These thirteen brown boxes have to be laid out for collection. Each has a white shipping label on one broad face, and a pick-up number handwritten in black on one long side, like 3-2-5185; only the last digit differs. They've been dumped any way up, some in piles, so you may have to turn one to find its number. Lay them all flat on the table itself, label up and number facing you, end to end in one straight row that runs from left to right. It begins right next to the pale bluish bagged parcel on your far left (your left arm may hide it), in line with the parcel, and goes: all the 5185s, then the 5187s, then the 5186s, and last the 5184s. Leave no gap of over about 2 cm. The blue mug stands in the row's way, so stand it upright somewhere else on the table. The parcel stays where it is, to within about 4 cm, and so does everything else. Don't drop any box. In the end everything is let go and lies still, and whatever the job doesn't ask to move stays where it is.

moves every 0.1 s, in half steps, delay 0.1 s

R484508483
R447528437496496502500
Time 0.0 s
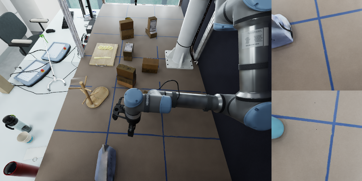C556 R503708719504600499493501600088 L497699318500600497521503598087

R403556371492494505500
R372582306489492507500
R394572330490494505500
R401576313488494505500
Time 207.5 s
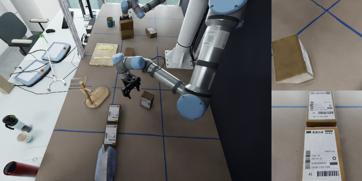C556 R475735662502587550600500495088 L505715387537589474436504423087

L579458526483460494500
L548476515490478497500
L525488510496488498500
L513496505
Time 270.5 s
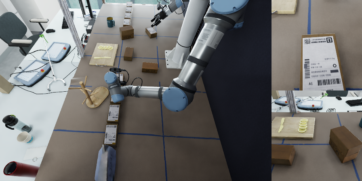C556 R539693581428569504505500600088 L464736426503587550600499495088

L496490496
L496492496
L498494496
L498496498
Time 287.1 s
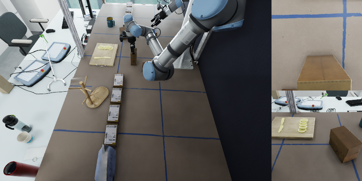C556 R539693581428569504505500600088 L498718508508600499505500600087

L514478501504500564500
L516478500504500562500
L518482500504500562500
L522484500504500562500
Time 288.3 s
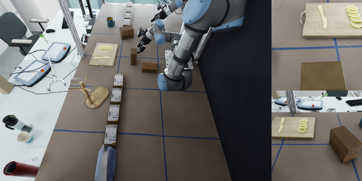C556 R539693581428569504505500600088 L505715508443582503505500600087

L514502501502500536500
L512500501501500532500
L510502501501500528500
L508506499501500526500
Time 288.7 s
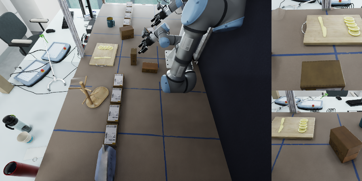C556 R539693581428569504505500600088 L507715508433574504505500600087

L508506499500500524500
L506508499500500522500
L506506499500500520500
L504506500500500518500
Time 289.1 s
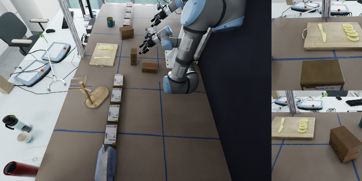C556 R539693581428569504505500600088 L508716508425566504505500600087

L504506498502500516500
L502506498501500514500
L502506498501500514500
L502506500499500514500
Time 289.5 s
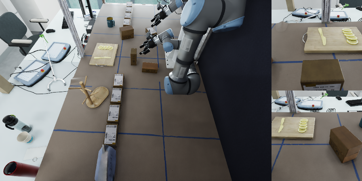C556 R539693581428569504505500600088 L509716508421562505505500600087

L502506500499500514500
L502504500499500514500
L502504500499500514500
L502504500499500514500
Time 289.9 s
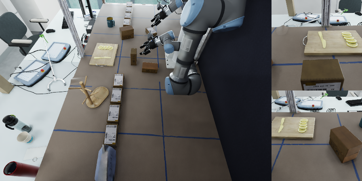C556 R539693581428569504505500600088 L509717508418557505506500600087

L504506500500498516500
L504506500499498514500
L502504500499500512500
L500502500499500508500
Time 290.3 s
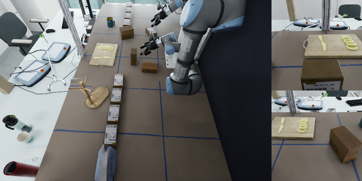C556 R539693581428569504505500600088 L510717508415552504505500600087

hold
hold
hold
hold
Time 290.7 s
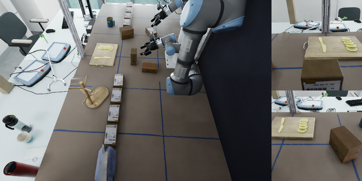C556 R539693581428569504505500600088 L510717508413550505505500600087

hold
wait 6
L492504497508512499500
L484508498514524499500
L477512494522534498500
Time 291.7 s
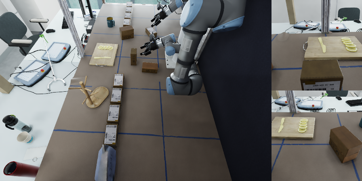C556 R539693581428569504505500600088 L510718508414550507508499600087

L473514493524542500500
L467516493520534500500
L463518496514524501500
L466518497508514501500
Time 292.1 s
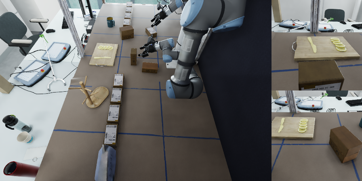C556 R539693581428569504505500600088 L506719508416549525522490597087

L475514507504508500500
L483512514
L487508515498496500500
L487508511492486501500
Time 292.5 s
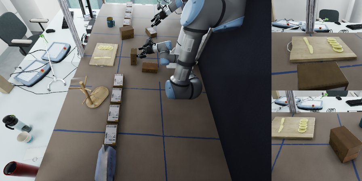C556 R539693581428569504505500600088 L503721509417549528525488596087

L482510506486476501500
L478512502482468502500
L476514498482470502500
L476514496486474501500
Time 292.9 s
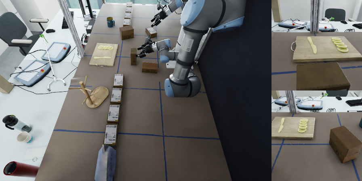C556 R539693581428569504505500600088 L501722510415550517516494599087

L475514494488478501500
L475514494490482501500
L478512496492488501500
L480512498496492500500
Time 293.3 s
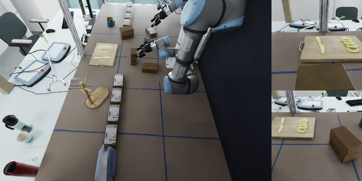C556 R539693581428569504505500600088 L498724509414550506507499600087

L484508498
L490506499
L494502499500498500460
L498500500500500500460
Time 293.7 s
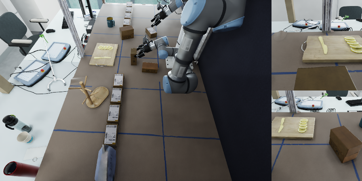C556 R539693581428569504505500600088 L496725509414550505505500600087

L498496500500500500460
L500494500
L500482500500500500460
L500470500500500500460
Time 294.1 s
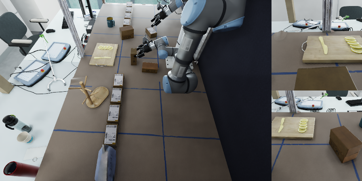C556 R539693581428569504505500600088 L496725509414550504505500600085

L500460500500500500460
L500454500
L500458498
L502470498
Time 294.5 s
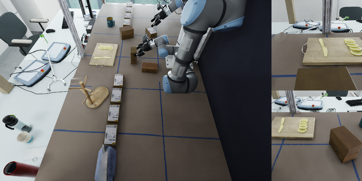C556 R539693581428569504505500600088 L496720509414550504505500600085

L502480498
L502488498
L500494498
L500496500
